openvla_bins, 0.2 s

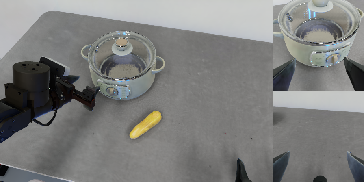R 304 185 461, 6 -66 75, 100 7 -2, 87. L -143 -21 535, 42 -30 85, 87 40 -29, 74. Camera 604, 0 -56 -83

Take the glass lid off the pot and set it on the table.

128 128 128 128 128 128 255 140 106 130 116 121 132 216
